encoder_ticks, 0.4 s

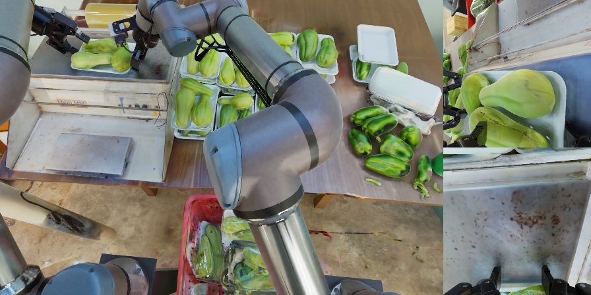R joints 120 -36 43 -116 -65 -50, 664 361 165, 4 52 -85, -100 9 0, 53. L joints 112 -39 42 -67 -130 36, 688 536 189, -6 -72 -69, 6 69 -72, 87. Camera 74 2 752, 44 8 -89, 9 -100 -5
3410,1640,2538,727,1310,1478,53,3317,1601,2521,1284,574,2461,87

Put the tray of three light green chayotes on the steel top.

3423,1669,2452,828,1249,1472,52,3322,1613,2496,1300,577,2467,87
